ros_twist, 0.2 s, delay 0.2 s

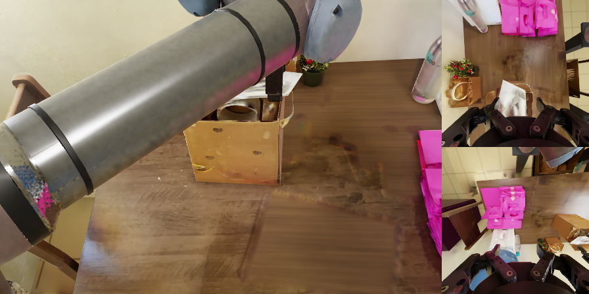R 378 -373 431, 48 1 -88, 1 100 2, 87. L 527 9 277, -1 0 -100, -100 3 1, 87. Camera 4 9 814, 57 13 -81, 8 -99 -10

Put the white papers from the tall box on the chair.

right_twist: {linear: {x: 0.000, y: 0.000, z: 0.000}, angular: {x: 0.00, y: 0.00, z: 0.00}}
right_gripper: {position: 0.087}
left_twist: {linear: {x: 0.001, y: -0.002, z: -0.049}, angular: {x: 0.00, y: 0.00, z: 0.00}}
left_gripper: {position: 0.087}
